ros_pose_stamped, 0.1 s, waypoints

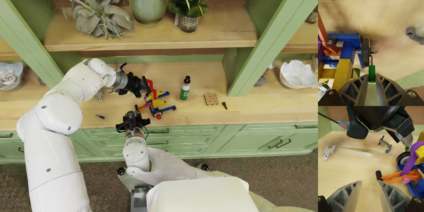R 468 162 73, 86 14 -50, 16 -99 0, 28. L 611 86 85, 22 -67 -71, 95 30 1, 10. Camera 85 53 809, 50 -2 -87, -5 -100 0
right_pose: {position: {x: 0.4681, y: 0.1625, z: 0.0728}, orientation: {x: -0.863, y: -0.069, z: -0.499, w: 0.042}}
right_gripper: {position: 0.0277}
left_pose: {position: {x: 0.6110, y: 0.0861, z: 0.0846}, orientation: {x: 0.548, y: 0.744, z: -0.223, w: 0.310}}
left_gripper: {position: 0.0099}

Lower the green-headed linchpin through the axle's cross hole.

right_pose: {position: {x: 0.4681, y: 0.1624, z: 0.0727}, orientation: {x: -0.863, y: -0.068, z: -0.499, w: 0.042}}
right_gripper: {position: 0.0275}
left_pose: {position: {x: 0.6107, y: 0.0863, z: 0.0762}, orientation: {x: 0.547, y: 0.745, z: -0.222, w: 0.312}}
left_gripper: {position: 0.0000}
